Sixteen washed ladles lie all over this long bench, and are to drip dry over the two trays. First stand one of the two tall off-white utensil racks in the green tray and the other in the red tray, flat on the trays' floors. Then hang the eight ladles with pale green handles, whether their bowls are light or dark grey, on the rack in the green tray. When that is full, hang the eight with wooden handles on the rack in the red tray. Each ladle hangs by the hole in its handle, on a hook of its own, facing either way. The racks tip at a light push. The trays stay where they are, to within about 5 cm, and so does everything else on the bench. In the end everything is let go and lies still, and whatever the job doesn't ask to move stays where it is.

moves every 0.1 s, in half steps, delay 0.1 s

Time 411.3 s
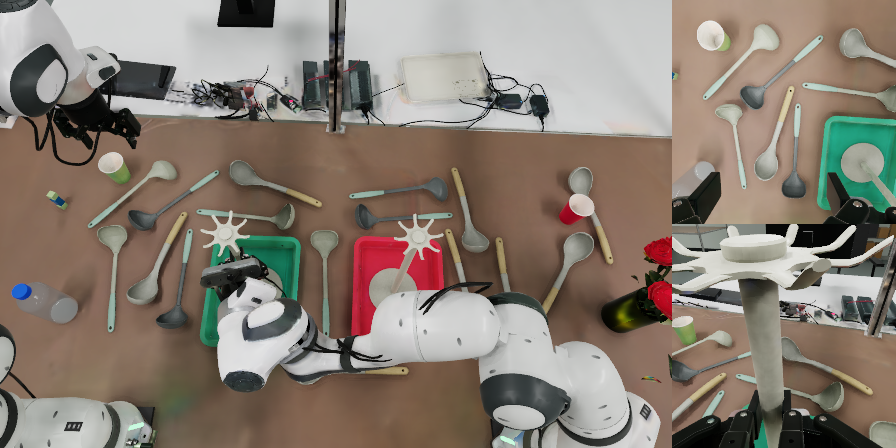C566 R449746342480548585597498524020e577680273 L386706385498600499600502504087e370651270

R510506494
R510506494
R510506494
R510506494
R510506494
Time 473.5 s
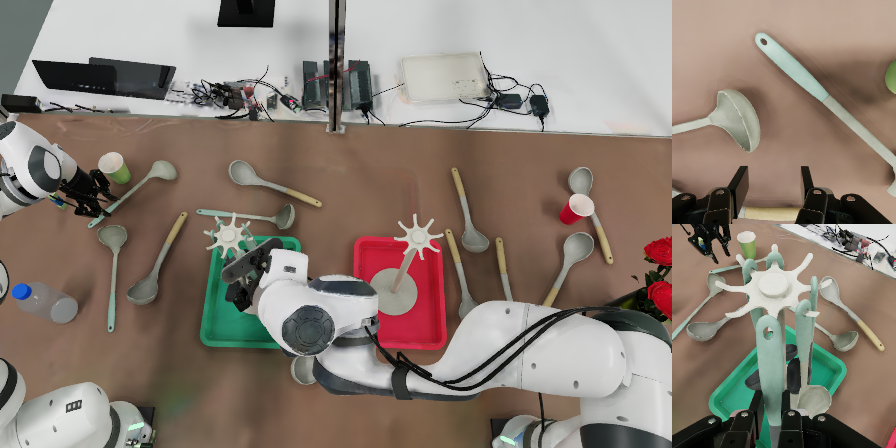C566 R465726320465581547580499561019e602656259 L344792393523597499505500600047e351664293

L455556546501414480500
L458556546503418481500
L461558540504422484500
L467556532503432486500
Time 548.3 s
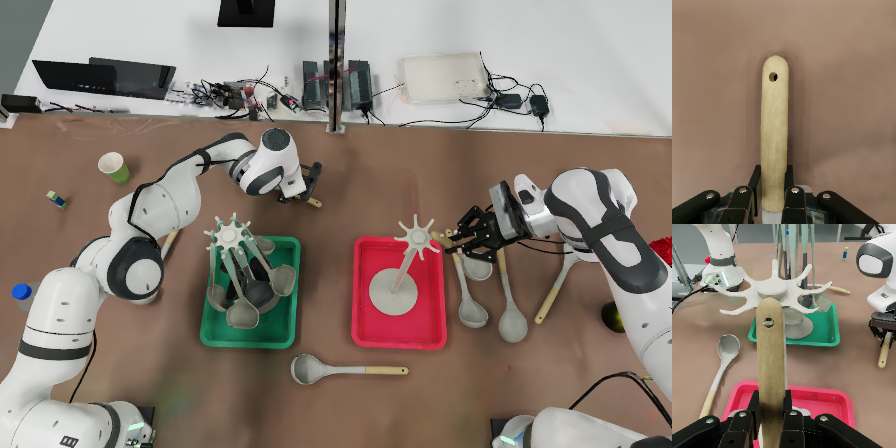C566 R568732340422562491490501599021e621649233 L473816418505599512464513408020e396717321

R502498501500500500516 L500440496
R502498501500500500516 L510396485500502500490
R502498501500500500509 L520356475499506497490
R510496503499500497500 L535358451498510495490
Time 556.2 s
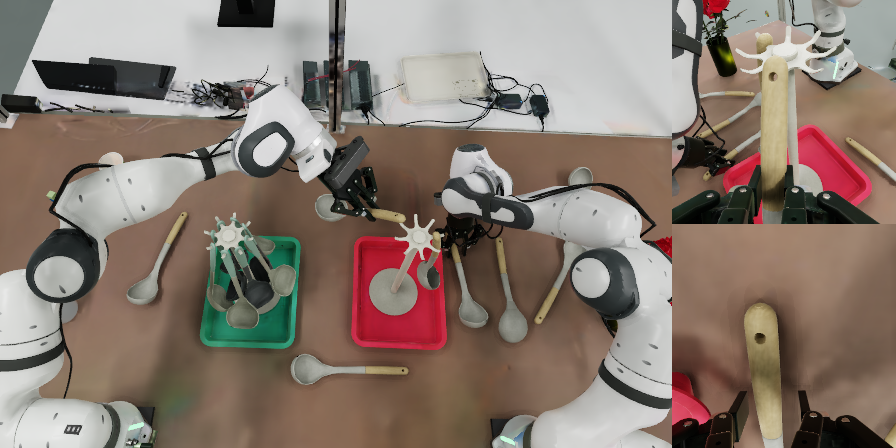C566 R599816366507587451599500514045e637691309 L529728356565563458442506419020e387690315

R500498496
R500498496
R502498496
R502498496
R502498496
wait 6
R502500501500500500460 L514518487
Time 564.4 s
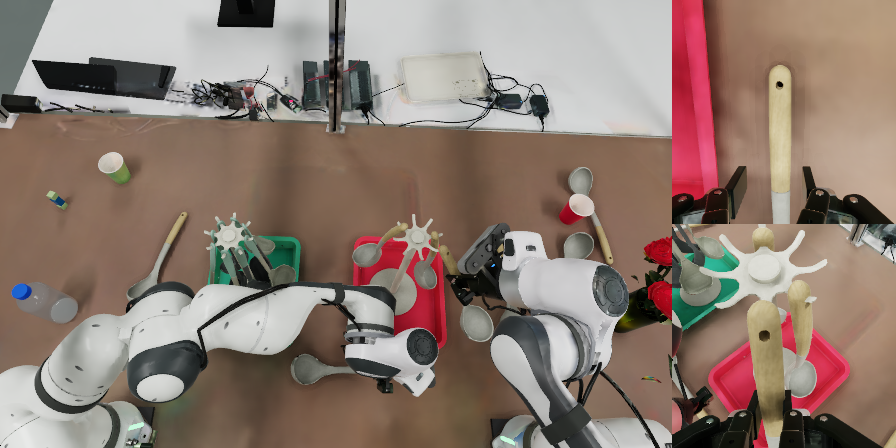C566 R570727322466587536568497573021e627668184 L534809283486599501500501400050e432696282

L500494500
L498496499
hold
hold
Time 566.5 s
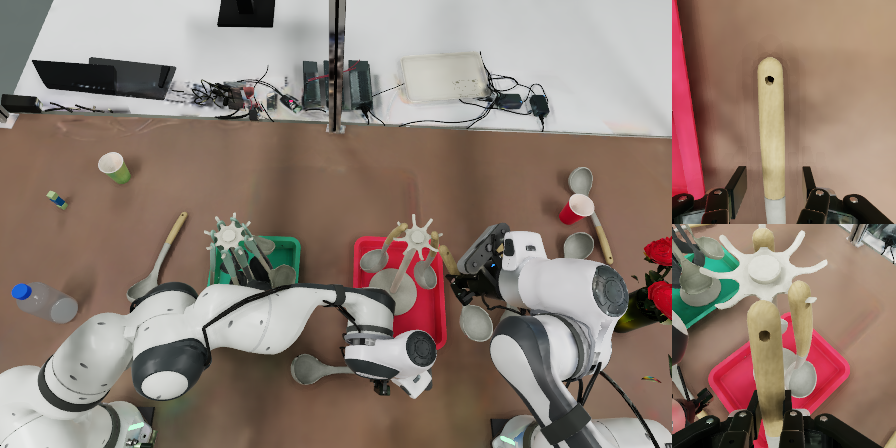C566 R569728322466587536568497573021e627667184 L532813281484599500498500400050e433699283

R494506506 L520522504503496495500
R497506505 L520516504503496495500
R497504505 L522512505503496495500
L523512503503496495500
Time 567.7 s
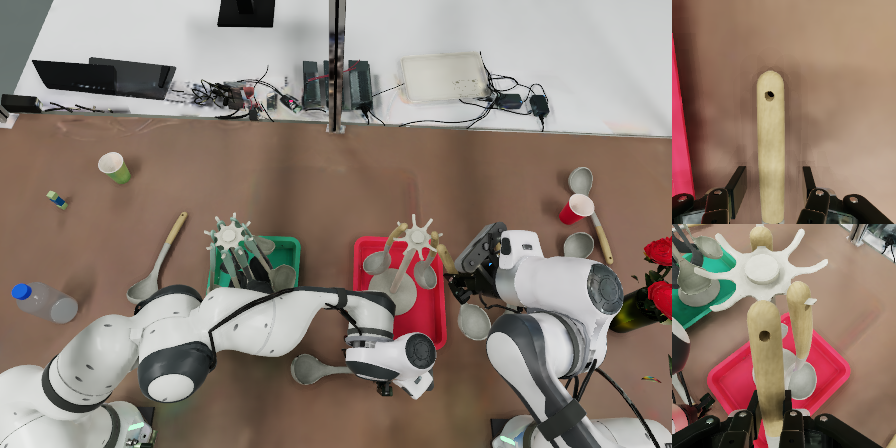C566 R569729323466587536568497573021e627666185 L535816282486599501500501400050e434701282

hold
hold
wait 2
R489514508 L497500501499500502460
R476530519 L497500501499500502460
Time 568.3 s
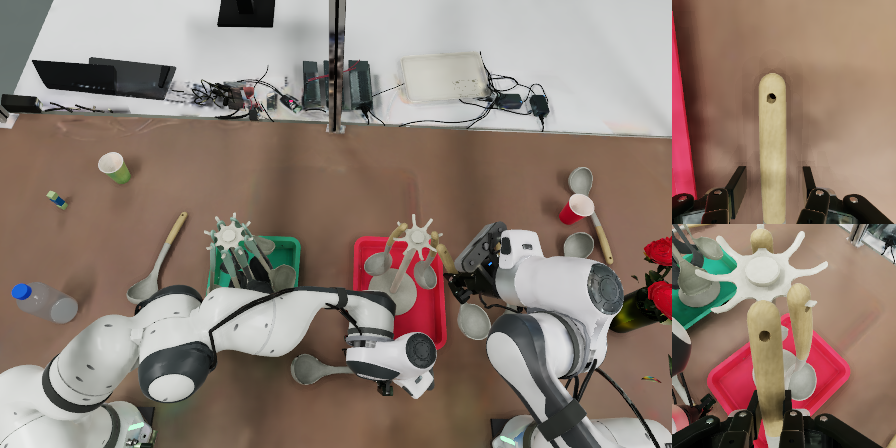C566 R569728323466587536568497573021e627666186 L535816282487599501500501400048e434701282

R479530518 L497500501499500502460
R484526517 L496500500499502502463
R492516511 L496498500499502502473
R496508507 L496498498499502502479
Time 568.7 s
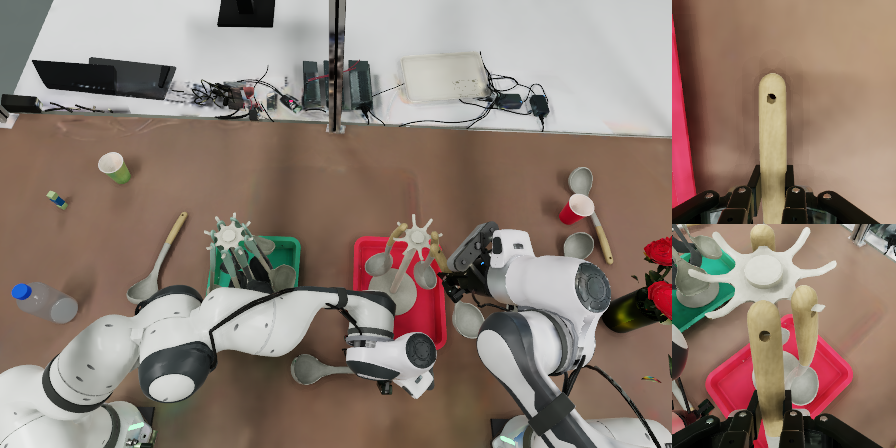C566 R566732325466587536568497573021e626664188 L535817282487599501500501400021e434701282

R495502504 L496498498499502502479
R495500504 L496498498499502502479
R495500504 L496498498
R496502503 L496498500
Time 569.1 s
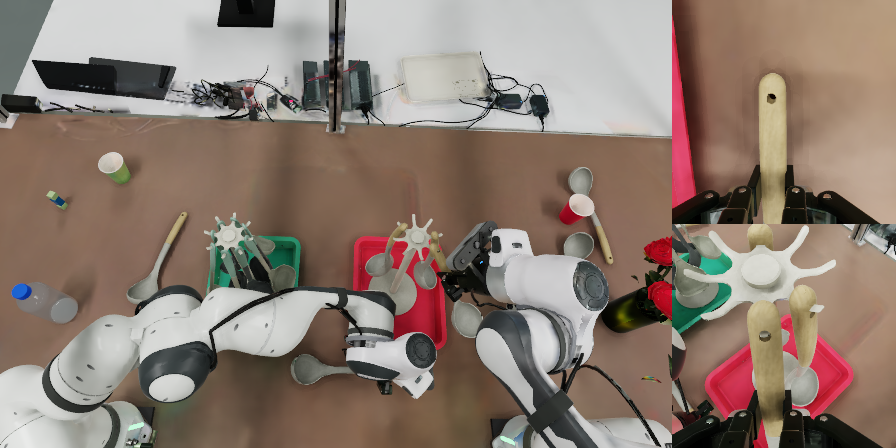C566 R566732325466587536568497573021e626664189 L535817282486599501500501400021e434701282

L496498500
L498498499
hold
hold
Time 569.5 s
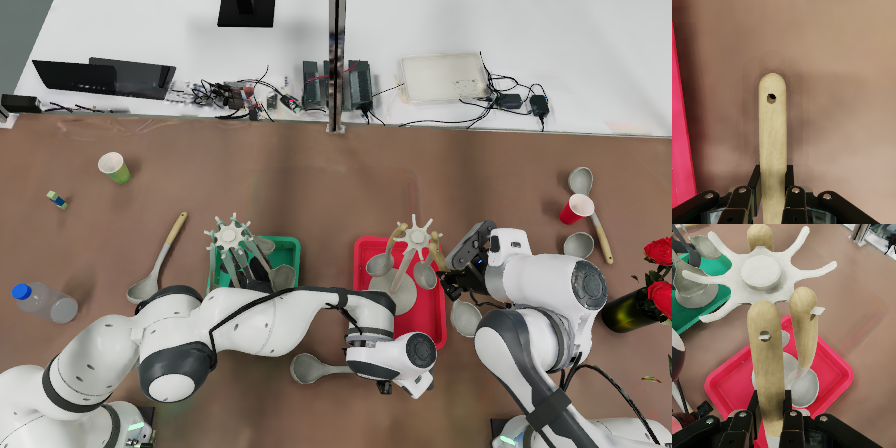C566 R566732325466587536568497573021e626663189 L535817282486599501499501400021e434701282

hold
hold
hold
R501500498500500500516
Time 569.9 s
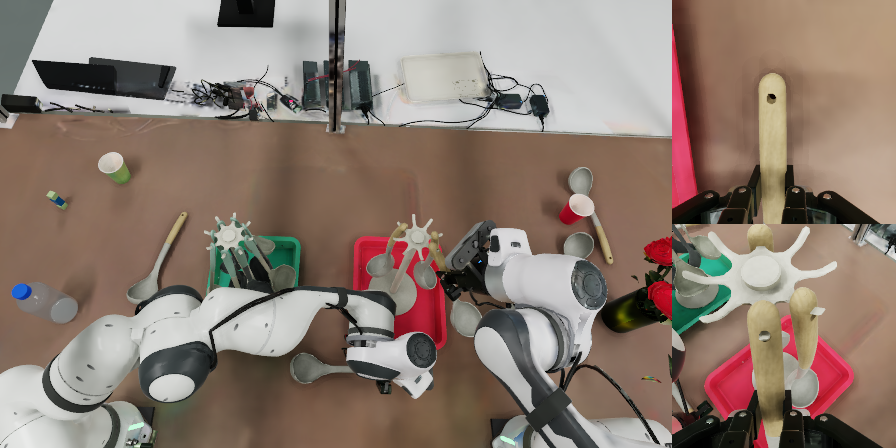C566 R566732326466587536568497573021e626663189 L535817282485599501499501400021e435701282

R501500498500500500516
R500500500500500500516
R501500498500500500509
hold
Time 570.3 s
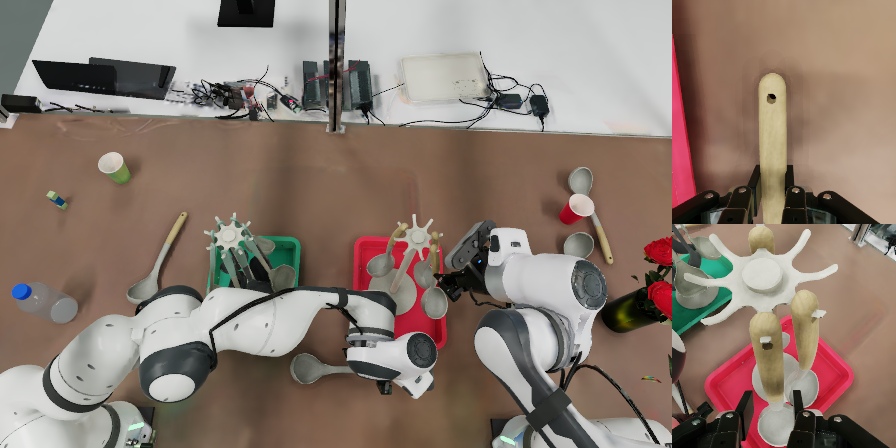C566 R565732326466587536568497573037e626663189 L535816282486599501499500400021e435701282

hold
hold
hold
hold
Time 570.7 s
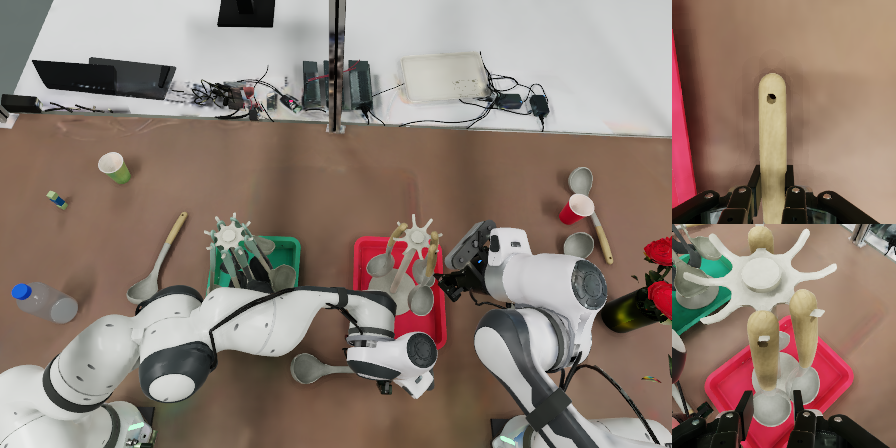C566 R565732326466587536568497573037e626663189 L535816282486599501499500400021e434701282

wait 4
R506496497 L499460502499496497490
R513490493499502497500 L498418504500494496490
R535488494493506492500 L500374513501482485490
R556486493487510486500 L495340527503472477490
R601510510473522474500 L486350543508458464490
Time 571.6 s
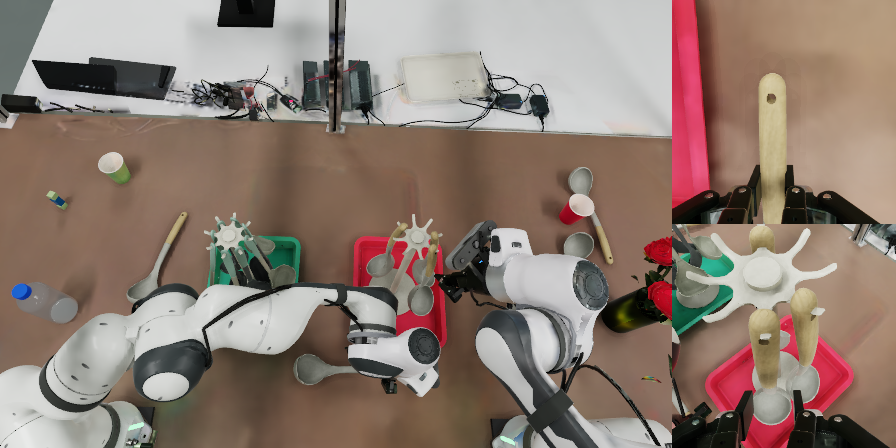C566 R567732325467588535568497573037e625664189 L538807282490600499502499400021e432697283

R634532530461534463500 L479378552511448454490
R644568553454542460513 L467376555515442449490
R636596572448546461513 L457364552515440449490
R620622582445546467511 L453342550520442449490
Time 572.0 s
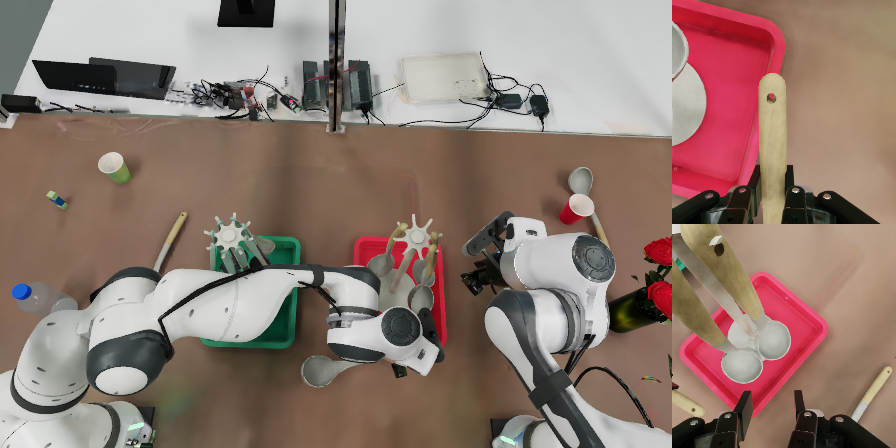C566 R585737327486596524577495563044e619661195 L543786290513599504526500403021e420681283

R606636586443546470500 L451324551525442448490
R597640585444546477500 L446318551532444449490
R596640585444548482500 L443318556536446449490
R594640584447548488500 L439322565542450450490
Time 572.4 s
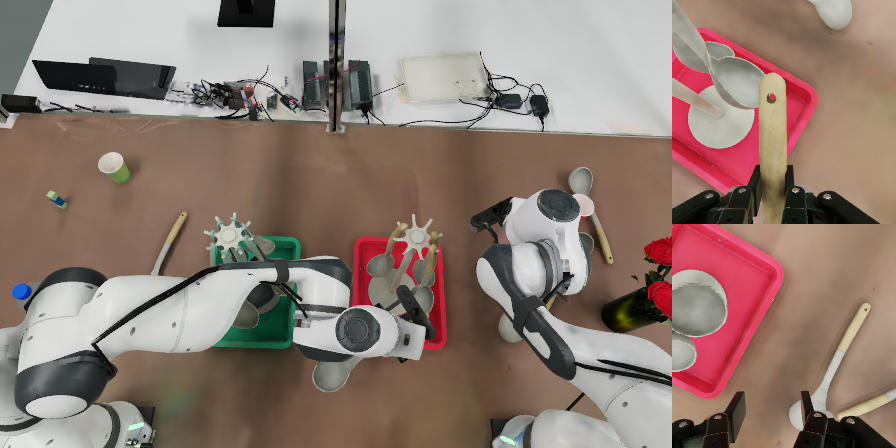C566 R603757336505600501589495545050e615652223 L543760298535591520551500414021e407665275

R592642583451548490500 L438326569542452450490
R592644583452548493500 L441348573540458454490
R590648582453548495500 L446370573536462458490
R587644580454546496500 L457416561527472467490
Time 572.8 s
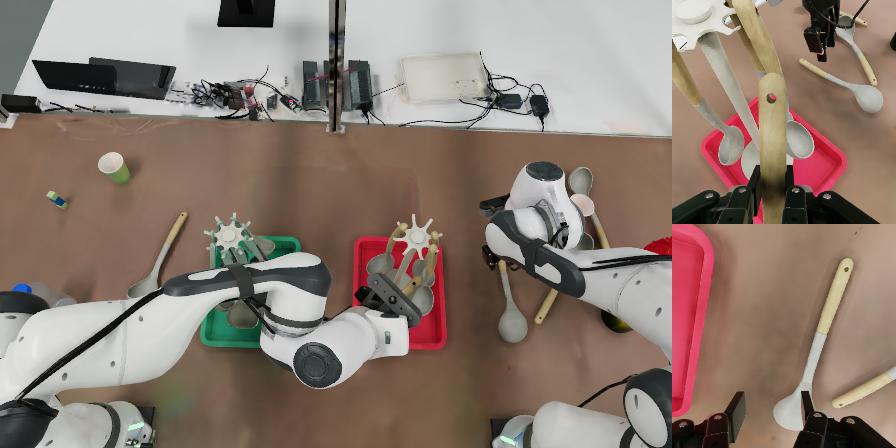C566 R617778345508597477597498525050e629652258 L538734309546574549570504428021e395655263

R588642578454546496500 L469454547518480475490
R575624567462538496500 L479490532508488484490
R564608559467532494500 L487508520504494488490
R543578543477522492500 L490514511502496492490
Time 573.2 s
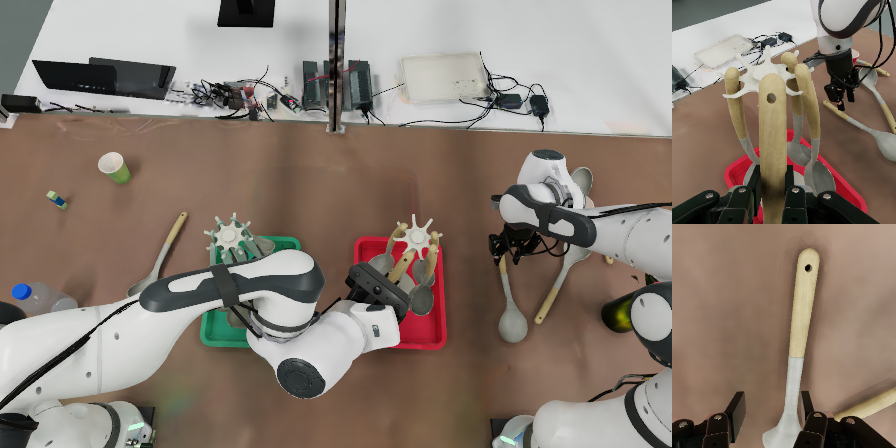C566 R629798353499590457600503505050e645666286 L535724318548563561577503436021e392653259

R531554532485514490500 L493516505501498494490
R520528522490508488500 L496516500
R518510514493504487500 L495514497
R518500509495502488500 L495512497
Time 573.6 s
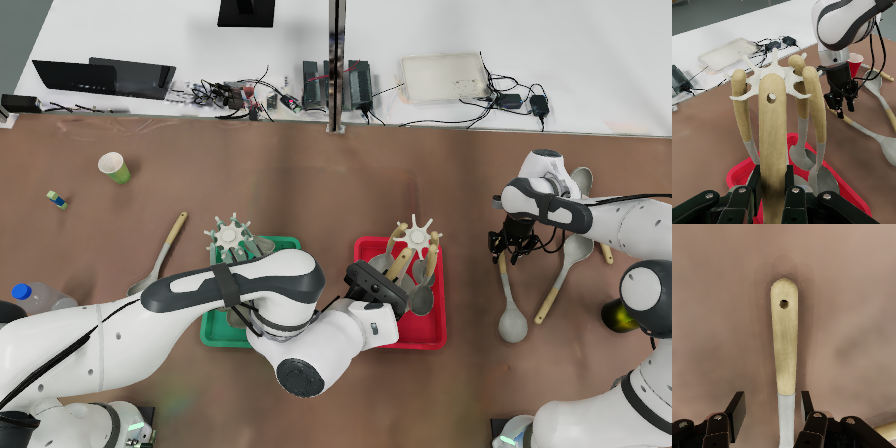C566 R631808357495587451600505498050e650676296 L535724319547562562578503437021e392653259

R522496505495502488500 L495512497
R523498503497502489500 L495512497
R524498501497502489500 L495510497
R524500501497502489500 L496508495
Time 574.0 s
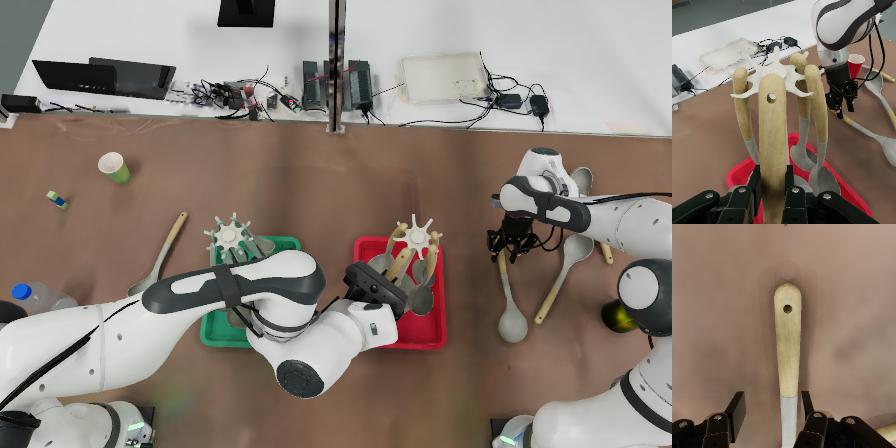C566 R631808358495587451600504497050e649677296 L535725319547562563578503438021e392653259

R520500501496502491500 L497502496
R511500501497500494500
R504502502 L498496499
L498494499
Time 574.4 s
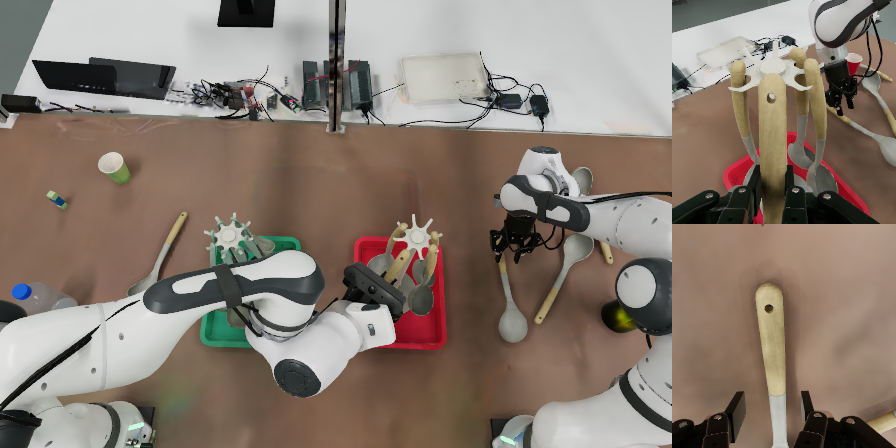C566 R633807358498586449600500497050e649677297 L535727319549562562578501437021e392653259

L496494500
L496494500
L496496500
hold
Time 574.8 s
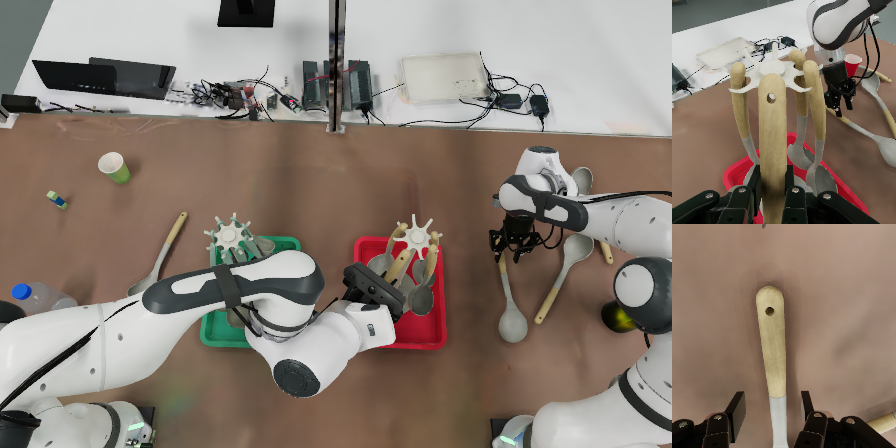C566 R633808358499586449600499497050e649678298 L535726319549561562578501437021e392653259

hold
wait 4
R503516499 L501504503
R504532497 L501508507
R504544497 L501510507
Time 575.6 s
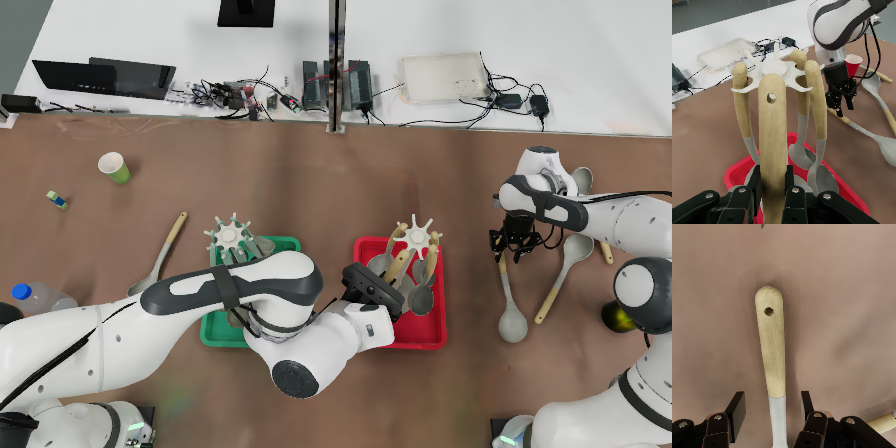C566 R634808358499586449600499497050e649678298 L534726319549561562578502437021e391653259

R500550500 L502510508
R497546505 L504508505
R495540509 L505506503
R494528511 L506504501
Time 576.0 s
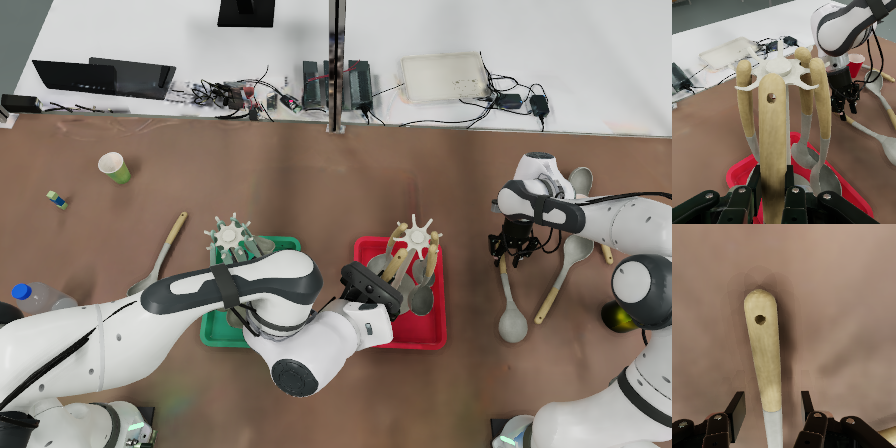C566 R634813357499585447600500497050e650681299 L534727319548561562578502438021e391653259

R494518511 L508504502
R496512512 L505504503
R496510512507502499500 L505504503
R496508512505502498500 L505504503
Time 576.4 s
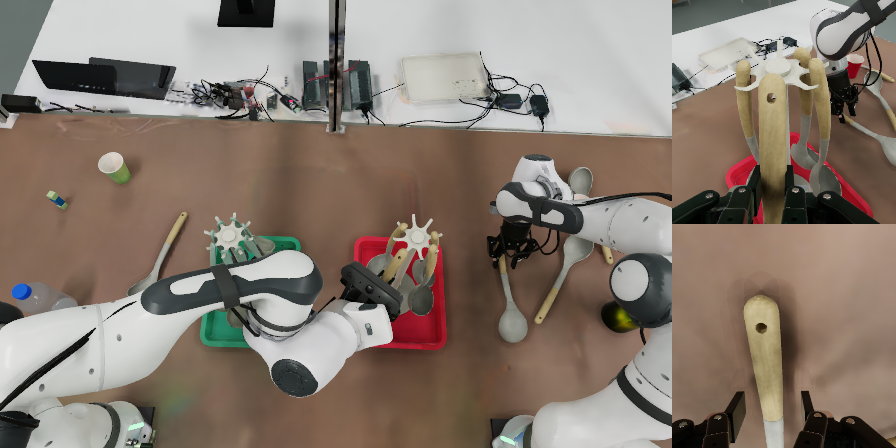C566 R634815357499585447600500498050e650682300 L534727319548561562578502438021e391653259

R497508510 L505504503
R497508505 L506502501
R498506504 L504498500
R500504500 L504496500
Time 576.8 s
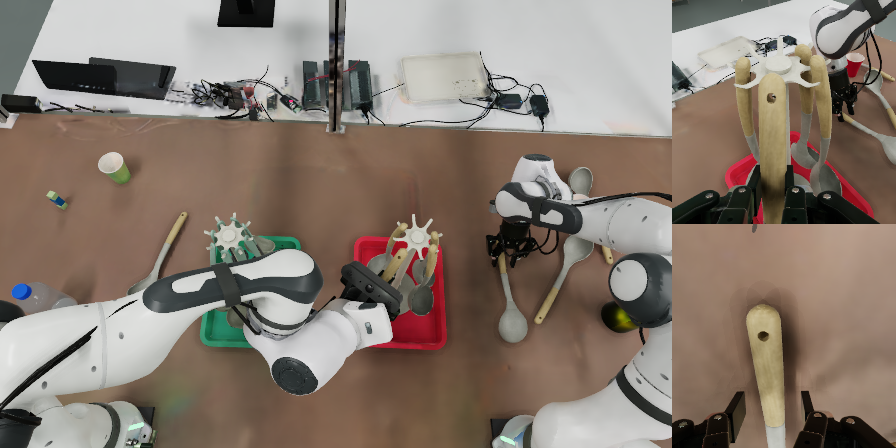C566 R634816358499586449600499497050e650682300 L534728320548562562578502437021e392653260

L504494500
L504496500
L504498500
hold
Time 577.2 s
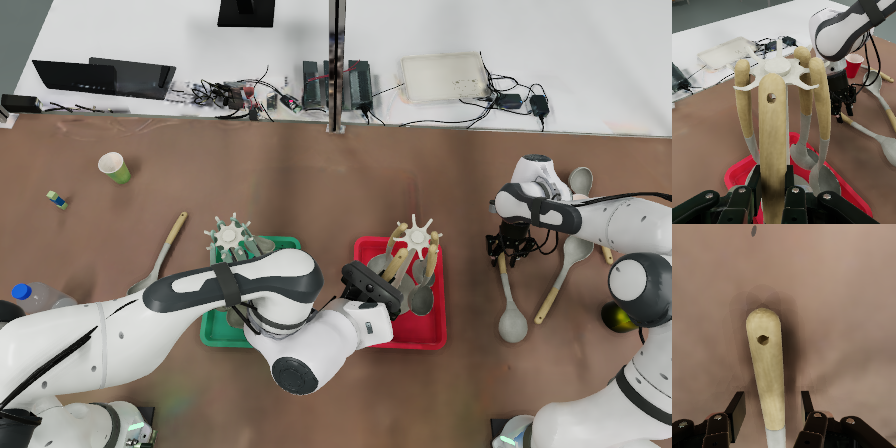C566 R634816358499586449600499497050e650682301 L534727320549561562578501437021e392653260

hold
hold
hold
hold
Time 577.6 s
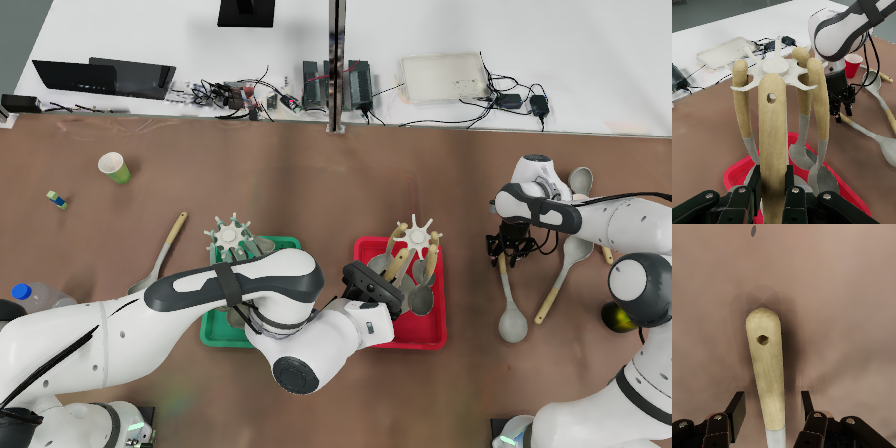C566 R634816358499586449600499497050e650682301 L535727320549561562578501437021e392653260

hold
R499500497502500501460 L509516514
R499500497502500501460 L519534528
R501498498500500500460 L518532525
R501496498500500500463 L515526519
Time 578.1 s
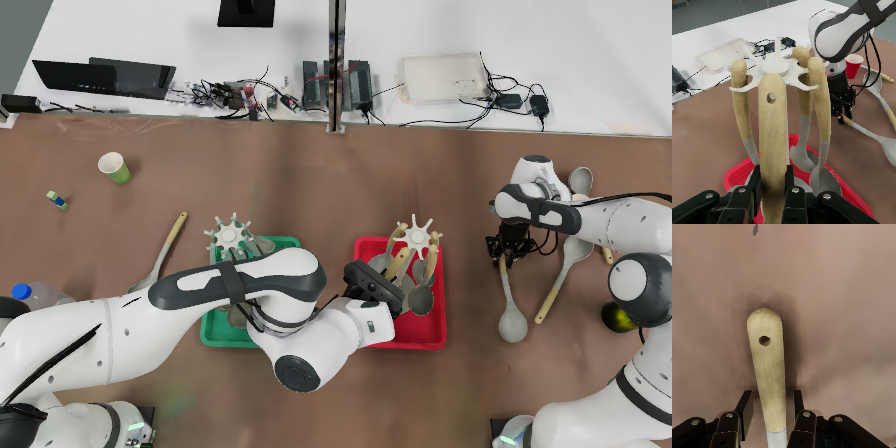C566 R633817358499586450600499497032e650682301 L535729321549561562578502437021e393654261

R503496499500500500473 L511514510
R501496498500500500480 L504502505
R501496498500500500480 L502496501
R501496498500500500480
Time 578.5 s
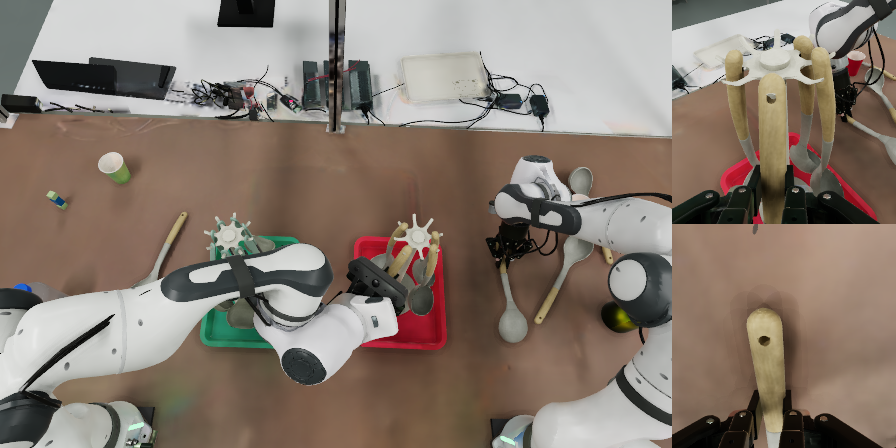C566 R633817358499586450600499497021e650682301 L537732323549562562578502437021e395655264

R501496498
R501496498
R501496498
hold
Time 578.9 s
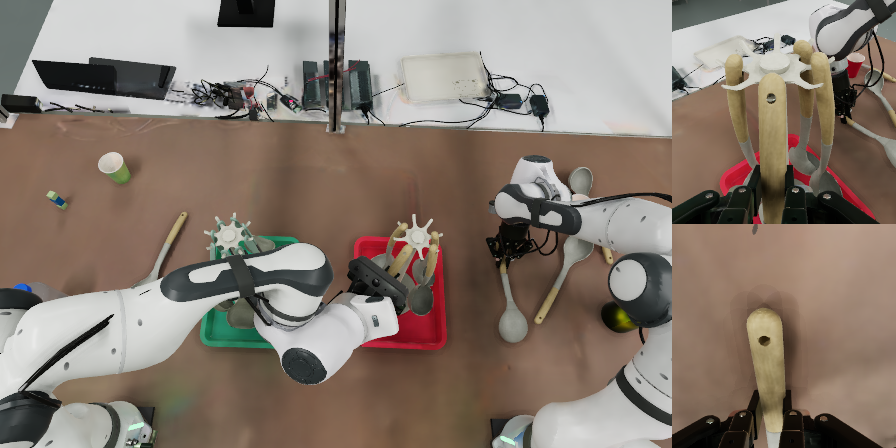C566 R633817358499586450600499497021e650682301 L537731323549561562578501437021e395655264

hold
hold
hold
hold
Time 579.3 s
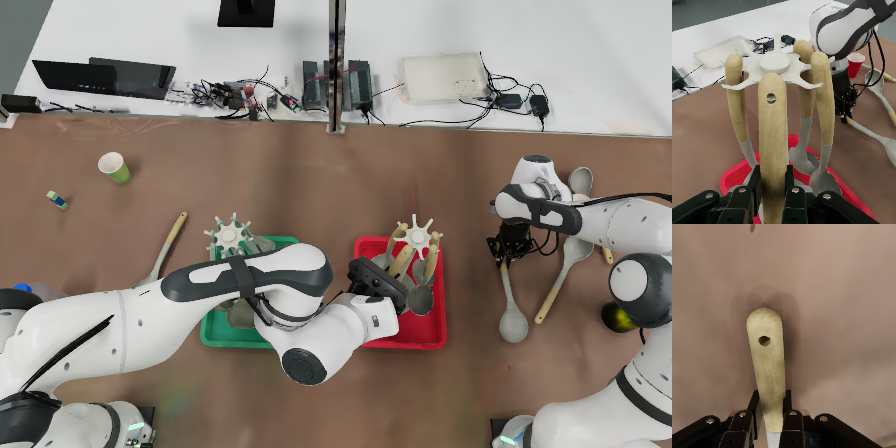C566 R634816358499586450600499497021e650682300 L537731323549561562578501437021e395655264

hold
R496474503501496503490 L496502500499500502516
R494450503502494501490 L497502501499500502516
R483418507505478503490 L497500501499500502516
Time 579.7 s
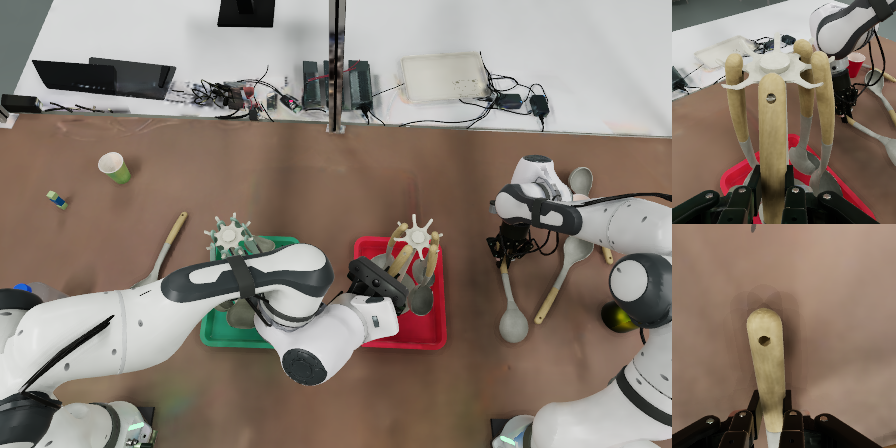C566 R634816358499587450600499497021e649681300 L537731323549561562578501437025e395655264

R471396507508464502490 L497502501499500502508
R454392510512444502490 L491496495
R443398513517428502490 L484492492496498503500
R436416514518418505490 L463488489491496509500
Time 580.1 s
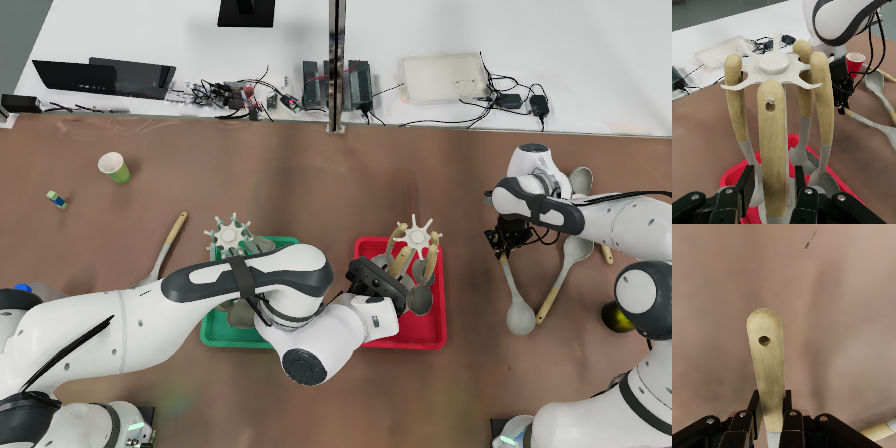C566 R629803361506590456599500514021e646674295 L537731323549561562578501437037e395655264

R433432516520414506490 L443484488485492512500
R430434522519414510490 L412490503475488521500
R430428526519414512490 L389498518468484526500
R430416529518414514490 L367514550461482531513
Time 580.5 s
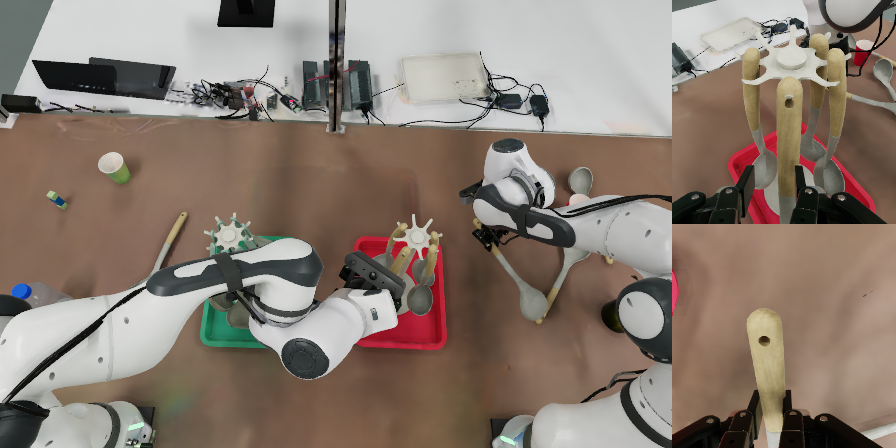C566 R617792364518594471585500553021e640666287 L531730323542570558581500442037e392653261

R429406532517414516490 L356528575456480531513
R427402531514414516490 L358544597455482530510
R425400530513414518490 L364554611455484526500
R422404529509416521490 L372558618455486521500
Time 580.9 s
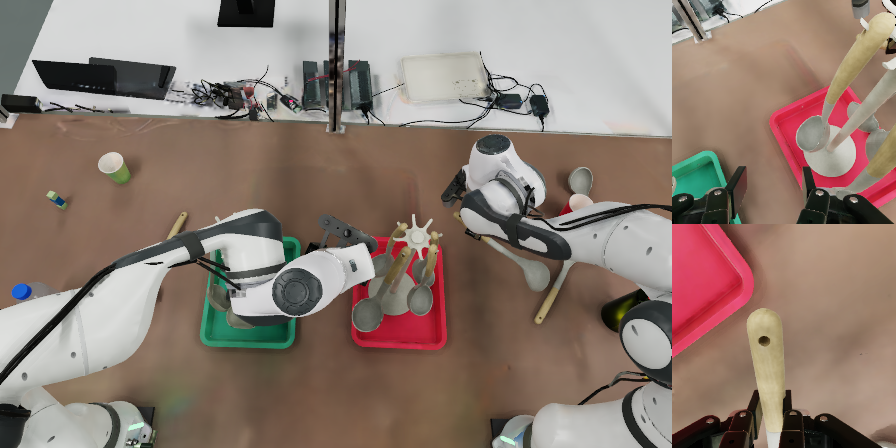C566 R605778369521597487554500584021e635660279 L510734335522587545588502452050e388652260

R418408527507416522490 L381560618456488520500
R416412526503416524490 L386562612455492517500
R413414527502416526490 L389566607456494515500
R410412529499416527490 L385568598455496512500
